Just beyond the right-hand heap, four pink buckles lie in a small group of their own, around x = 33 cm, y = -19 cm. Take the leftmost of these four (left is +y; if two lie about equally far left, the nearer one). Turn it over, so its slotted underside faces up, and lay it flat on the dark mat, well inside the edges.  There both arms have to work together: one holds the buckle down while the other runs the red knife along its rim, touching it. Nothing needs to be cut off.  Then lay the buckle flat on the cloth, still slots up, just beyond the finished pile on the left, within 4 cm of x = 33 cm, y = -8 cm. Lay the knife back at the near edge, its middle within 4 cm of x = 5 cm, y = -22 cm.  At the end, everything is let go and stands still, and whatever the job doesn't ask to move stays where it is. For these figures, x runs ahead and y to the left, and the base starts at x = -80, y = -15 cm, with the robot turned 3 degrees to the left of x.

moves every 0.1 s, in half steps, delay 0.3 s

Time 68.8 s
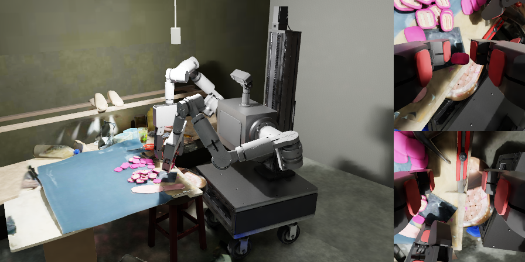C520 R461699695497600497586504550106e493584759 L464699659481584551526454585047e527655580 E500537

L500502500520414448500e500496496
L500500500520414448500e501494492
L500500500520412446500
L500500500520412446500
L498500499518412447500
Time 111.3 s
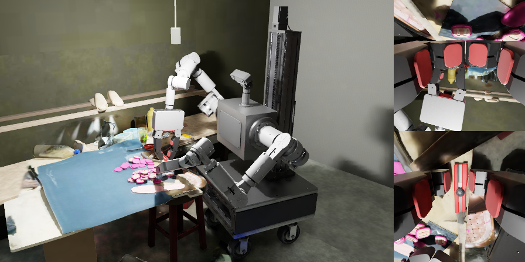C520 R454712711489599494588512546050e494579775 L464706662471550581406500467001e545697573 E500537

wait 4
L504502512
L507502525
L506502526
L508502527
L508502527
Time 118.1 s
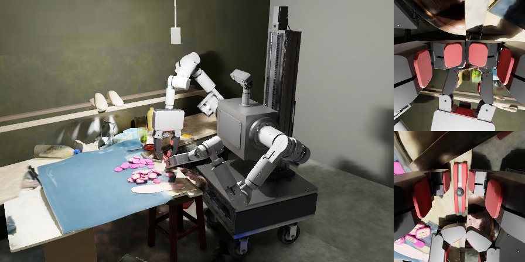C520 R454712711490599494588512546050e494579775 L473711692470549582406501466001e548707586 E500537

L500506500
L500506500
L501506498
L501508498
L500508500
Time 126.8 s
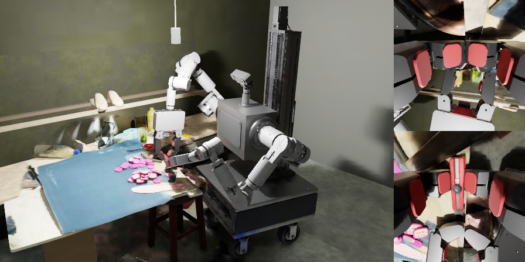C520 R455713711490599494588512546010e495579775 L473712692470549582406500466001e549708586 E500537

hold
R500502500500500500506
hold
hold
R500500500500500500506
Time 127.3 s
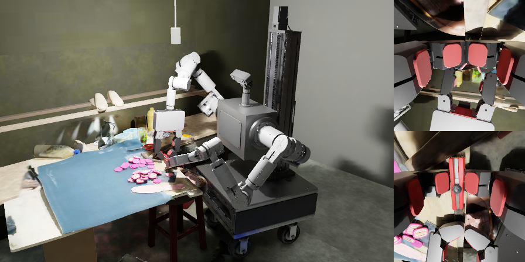C520 R455713711490599494588512547011e495579775 L473712692470549582406500466001e549708586 E500537

R500500500500500500506
hold
R500502500500500500506
R500502500500500500506
hold
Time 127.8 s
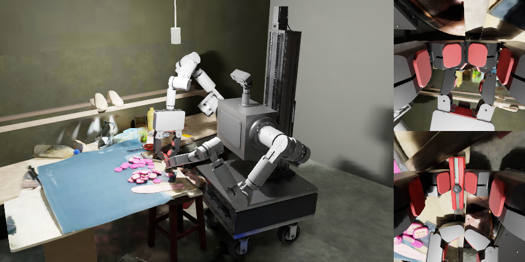C520 R455713711490599494588512547008e495579775 L473712692470549582406500466001e549708586 E500537

R500500500500500500506
R500500500500500500506
R500500500500500500506
R501500503500498500506 L501492498
L502484496501502503500
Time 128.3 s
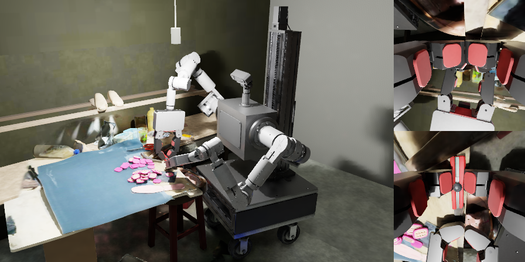C520 R455712711490599494588512546006e495579775 L473712692470549582406500466001e549708586 E500537

R500500504 L504480491
L505478487
L506478485
R500500500 L500488480
R500498500 L494496474
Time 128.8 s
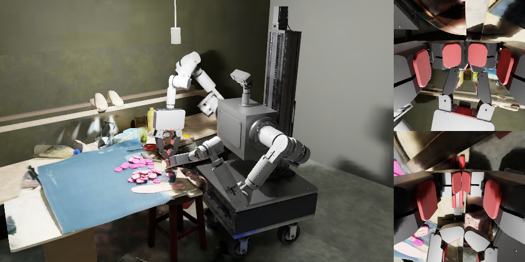C520 R455711711490599493588512547008e495579776 L474710691471549582406500467001e548707585 E500537

R500498500 L494498472
R500498500500500500505 L494500472
R500498500500500500505 L495500481
R500498500500500500505 L495500481
R500496500 L495498476
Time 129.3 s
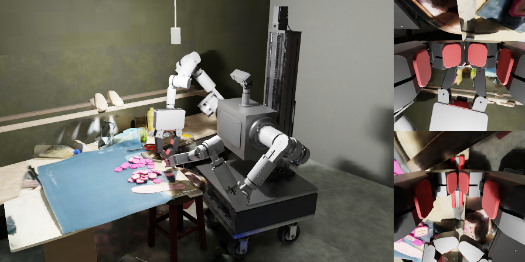C520 R455711711490599494588512547004e495579776 L473708686471549582406500467001e548706582 E500537

R498494499500500500506 L494500472
R500494500500500500506 L494500472
R500498500500500500506 L496500479
R500496500500500500506 L495498481
R500494500500500500506 L496500479
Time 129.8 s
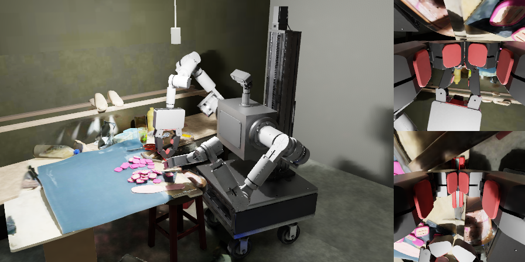C520 R455710712490599494588512546003e495579776 L472708679471549582406500467001e548704578 E500537

R500494500500500500506 L494500478
R500494500500500500506 L495498481
R500494500500500500506 L496498483
R500494500500500500506 L497500486
R500496500500500500506 L498500488
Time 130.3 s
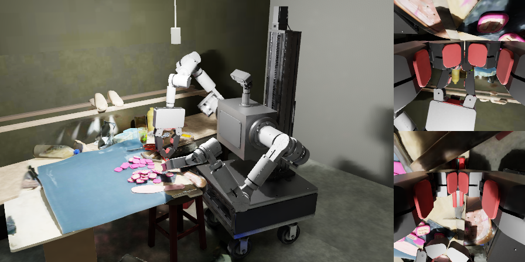C520 R455709712490599494588512546003e495579776 L470708673471549582406500467001e548703575 E500537

R500496500500500500506 L498500488e498500506
R500496500500500500506 L498500488e497500507
R500496500500500500506 L498500490
R500496500500500500506 L497500492
R500498500500500500506 L497500492
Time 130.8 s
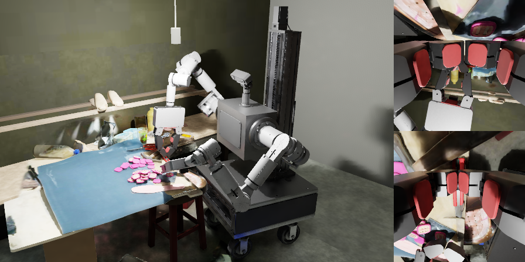C520 R455708712490599494588512546003e496579777 L470708669471549582406500466001e548703574 E500537

R501498498500500500506 L499500493
R501498498500500500506 L499500493
R500498500500500500506 L499500493
R500498500500500500506 L499500493
R500498500500500500506 L500500496
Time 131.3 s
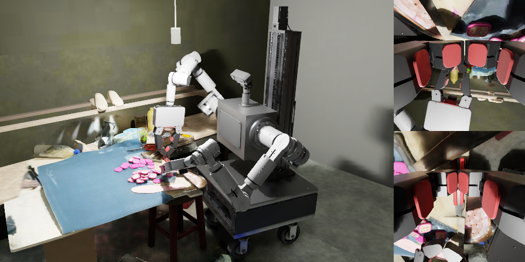C520 R455707712490599494588512546003e496578777 L469707668471549582406500467001e548702574 E500537

R500498500500500500506 L500500496
R500498500500500500506 L500500496
R500500500500500500506 L498500495
R500500500500500500506 L498500495
R500498500500500500506 L500500496
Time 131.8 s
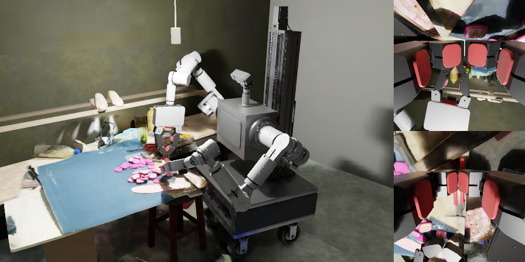C520 R455706712490599494588512546003e496578777 L469707666471549582406500467001e548702573 E500537

R500498500500500500506 L500500496
R500498500500500500506 L500500496
R500498500500500500506 L500500496
R500498500500500500506 L500500496
R500500500500500500506 Le496502509
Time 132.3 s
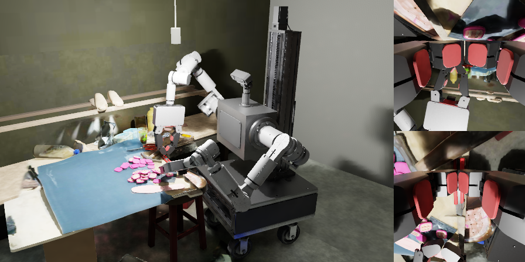C520 R455706712490599494588512546003e496578777 L468707665471549582406500467001e548701572 E500537

R500500500500500500506 Le496502509
R500500500500500500506
R500500500500500500506
R500502500500500500506
R500502500500500500506
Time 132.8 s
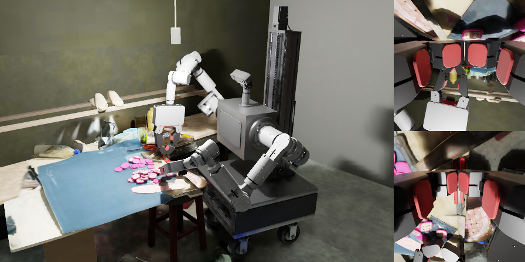C520 R455705712490599494588512546003e496578777 L468708664471550582406500466001e548701573 E500537

R500500500500500500506
R500500500500500500506
R500502500500500500540 L502502512
R503504499501500498540 L501502524
R503504499501502498514 L501502529
R503504499 L503502529
R503504499 L504502528
R503504499500502500511 L504502528
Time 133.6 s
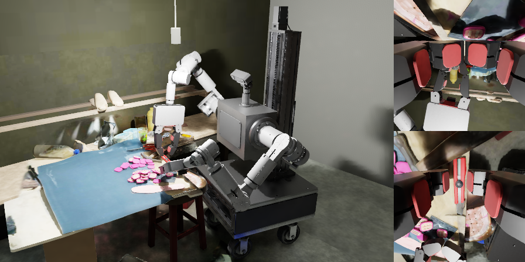C520 R455705711490599494588512546047e496578777 L468707666470549582406499466001e548702574 E500537

R503504499 L505502526
R503506499 L504502528
R501506498501502498506 L502502527
R501504498 L502500527499498497500
R503504499503502499507 L503500529
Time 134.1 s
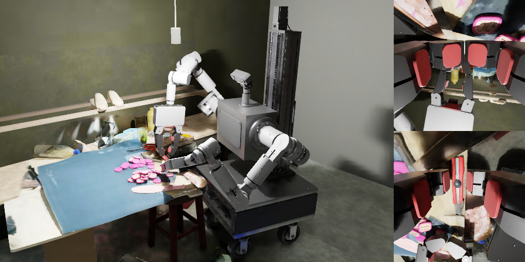C520 R456706712491599495589511545049e496579776 L469708673471549582406499466001e547703578 E500537

R503504499 L503502529
R503504499 L504502528e501504503
R503504499500502500510 L503502523e501502498
L502502516
L501502513
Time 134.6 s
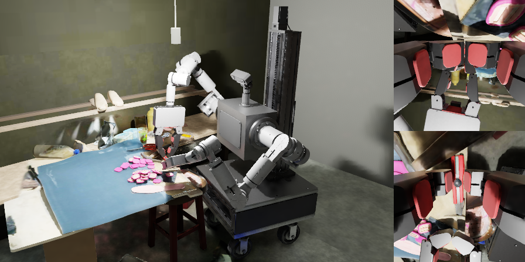C520 R456707711491600496589510544044e496579774 L470708681470550581406500466001e546704582 E500537

R502502501501502498509 L500500515
R503504499 L502502516
R501504498 L502502516
R500504500 L501502513
L501500513
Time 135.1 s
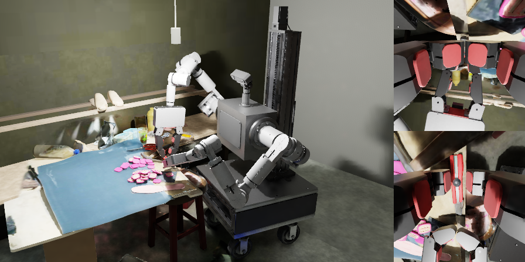C520 R456707710492600496590509543045e496579774 L470708685470550581406500466001e546704583 E500537

R501502498500502500508 L502500512
L501500509
R502502501 L501502509
R502502501500500500510 L501500509
L501500507e499498493
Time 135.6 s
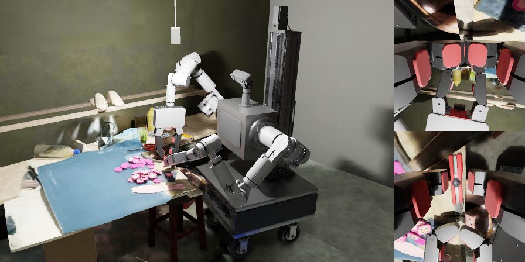C520 R457708711492600496590509542044e495579773 L471708689470550581406500466001e546705585 E500537

L501500507e499498491
R501502498500500500509 L500502506
R501502498 L500502504
R500502500500502500506 L500500504
L500500504
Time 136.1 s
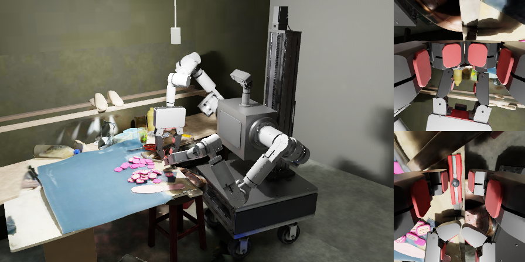C520 R457708711492600497590509542046e495579773 L471708691471550582406501466001e546705585 E500537

L500502504
R501502498501500498508 L500502504
L500500504
L500500504
R502502501500500500511 L500500506
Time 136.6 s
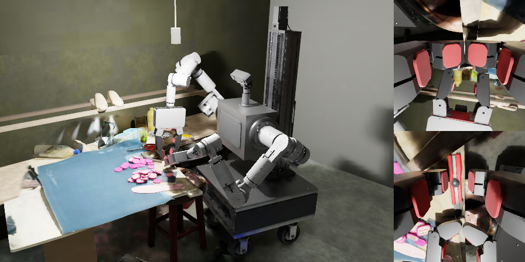C520 R457708711492600497591509541051e495579773 L471709692470550581406500466001e546705585 E500537

L500500506
L500500504
R500502500500500500508
hold
R500500500500500500507
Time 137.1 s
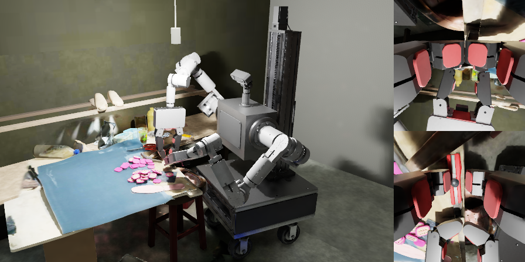C520 R457709711493600497591508542047e495579773 L471708693470550581406500466001e545705586 E500537

hold
hold
R500502500500500500508
hold
hold
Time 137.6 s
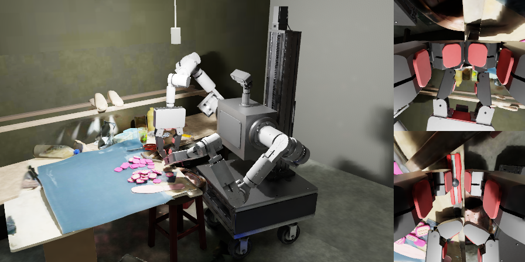C520 R457709711493600497591508541045e495579773 L471709693470550581406500466001e545705586 E500537

R500500500500500500511
hold
hold
R500502500500500500505
hold
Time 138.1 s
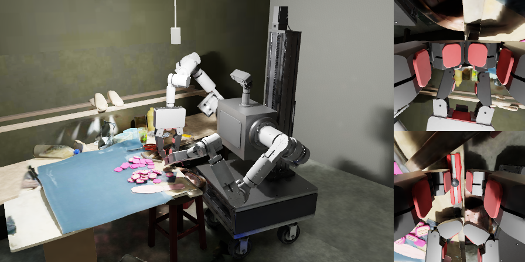C520 R457709711493600497591508541045e495579773 L471709693470550581406500466001e545705586 E500537

R500500500500500500506
hold
hold
R500500500500500500509
hold
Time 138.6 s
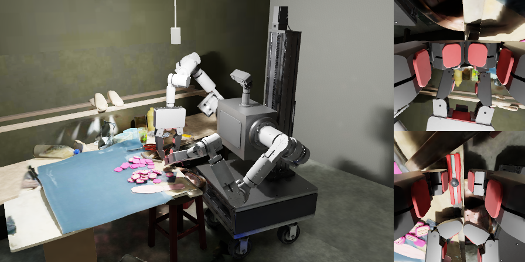C520 R457709711493600497591508541043e495579773 L471709693470550581406500466001e545705586 E500537

hold
R500502500500500500510
hold
hold
hold
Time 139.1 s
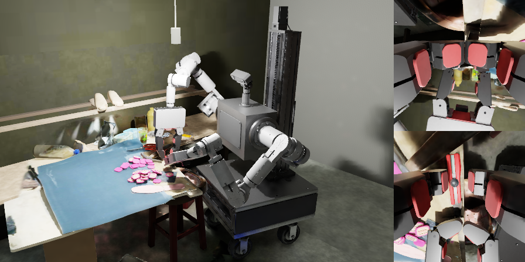C520 R458709711493600497591508541047e495579773 L471709693470550581406500466001e545705586 E500537

hold
R500500500500500500507
hold
hold
R500500500500500500511
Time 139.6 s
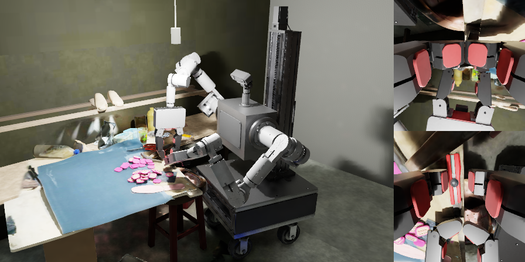C520 R458709711493600497591508541052e495579773 L471709693470550581406500466001e545705586 E500537

hold
hold
R500502500500500500509
hold
R500500500500500500505
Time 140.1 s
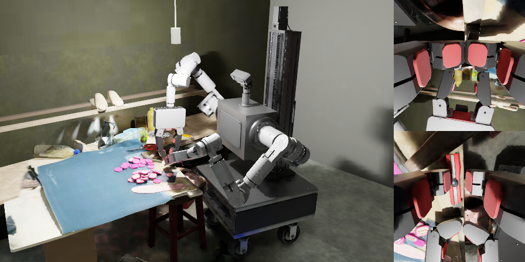C520 R458709711493600497591508541047e495579773 L471709693470550581406500466001e545705586 E500537

hold
hold
R500502500500500500508
hold
hold
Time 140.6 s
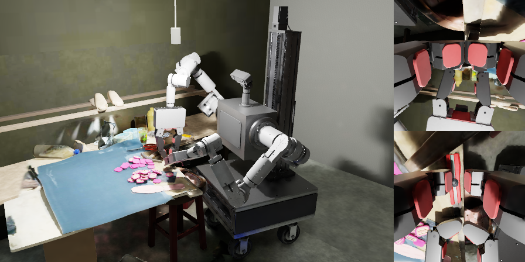C520 R458709711493600497591508541044e495579773 L471709693470550581406500466001e545705586 E500537

R500500500500500500512
hold
hold
R500500500500500500507
hold
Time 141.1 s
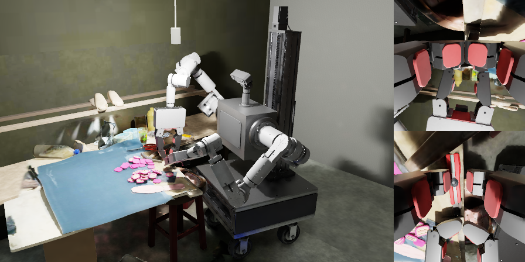C520 R458709711493600497591508541044e495579773 L471709693470550581406500466001e545705586 E500537

R500502500500500500507
hold
hold
R500500500500500500509
hold
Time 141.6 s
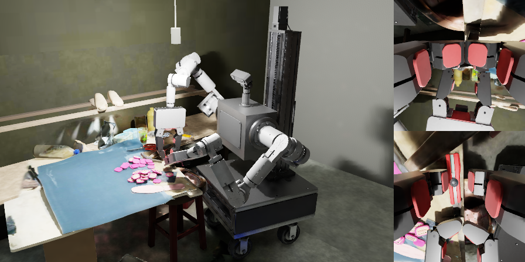C520 R458709711493600497591508541044e495579773 L471709693470550581406500466001e545705586 E500537

hold
R500500500500500500509
hold
hold
hold
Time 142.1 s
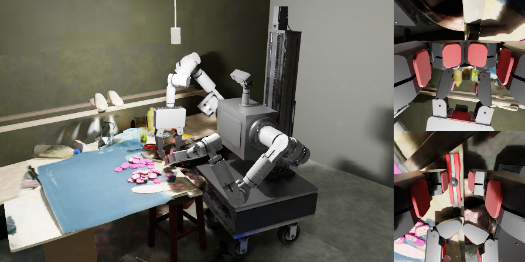C520 R458709711493600497591508541047e495579773 L471709693470550581406500466001e545705586 E500537

hold
R500502500500500500508
hold
hold
R500500500500500500511
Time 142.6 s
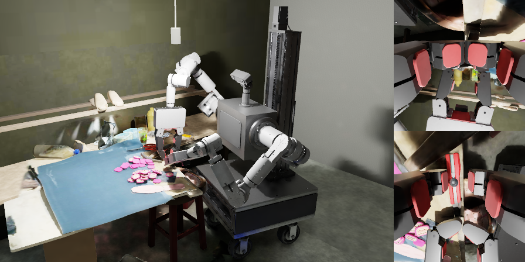C520 R458709711493600497591507541051e495579773 L471709693470550581406500466001e545705586 E500537

hold
hold
R500502500500500500509
hold
R500500500500500500505
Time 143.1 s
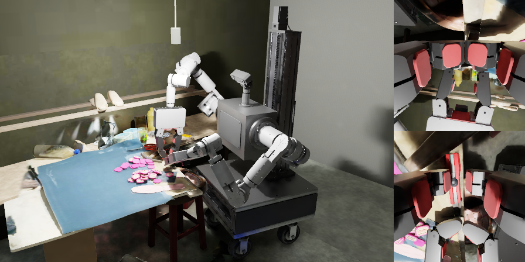C520 R458709711493600497591507541047e495579773 L471709693470550581406500466001e545705586 E500537

hold
hold
R500500500500500500508
hold
hold
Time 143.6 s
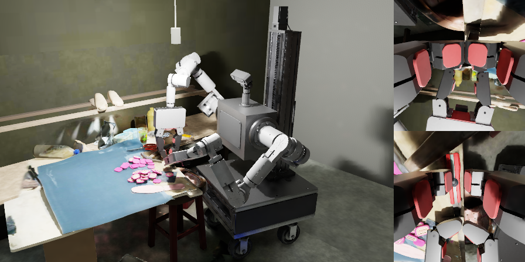C520 R458709711493600497591508541045e495579773 L471709693470550581406500466001e545705586 E500537

R500502500500500500511
hold
hold
R500500500500500500508
hold
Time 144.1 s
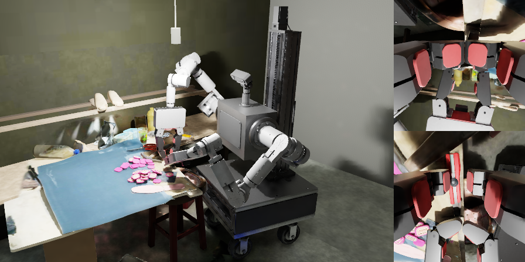C520 R458709711493600497591507541045e495579773 L471709693470550581406500466001e545705586 E500537

R500502500500500500505
hold
hold
R500500500500500500509
hold
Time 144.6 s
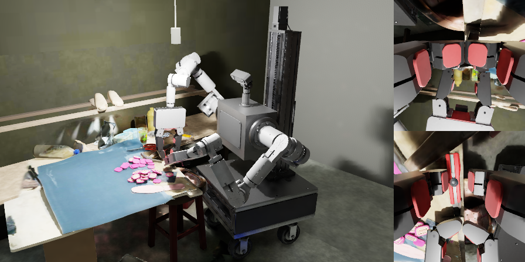C520 R458709711493600497591508541043e495579773 L471709693470550581406500466001e545705586 E500537

hold
R500502500500500500510
hold
hold
R500500500500500500507
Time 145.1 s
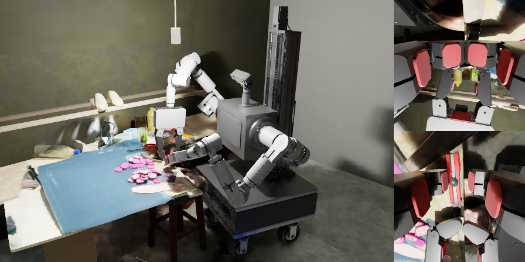C520 R458709711493600497591508541049e495579773 L471709693470550581406500466001e545705586 E500537

hold
R500500500500500500507
hold
R500502500
R500504500500500500509
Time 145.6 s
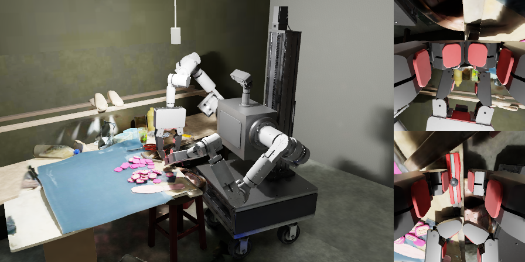C520 R458709711493600497591508541051e495580773 L471709693470550581406500466001e545705586 E500537

R500506500
R500506500
R498506499500502500509
R500506500
R500504500500500500505
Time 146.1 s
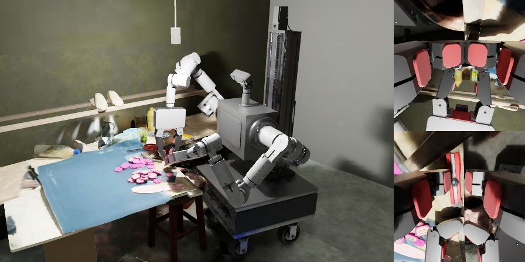C520 R458709710493600497591508541047e495580773 L471709693470550581406500466001e545705586 E500537

hold
R498504499
R498506499500500500506
R500506500
R502506501
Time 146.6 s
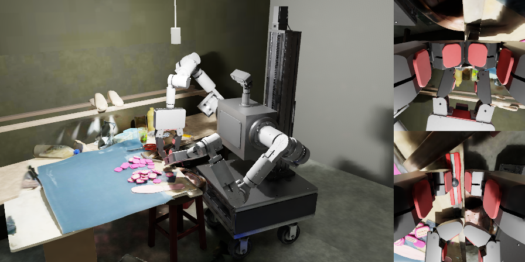C520 R457710710493600497591508541045e495580772 L471709693470550581406500466001e545705586 E500537

R500504500500500500511
hold
R500504500
R500504500500500500509
R500504500
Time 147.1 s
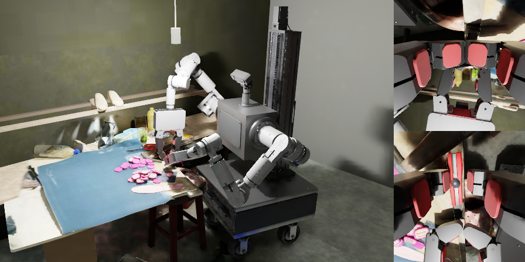C520 R458711710493600497591508541044e495580772 L471709693470550581406500466001e545705586 E500537

R500504500
R500504500500500500505
R500504500
R500506500500500500506
hold
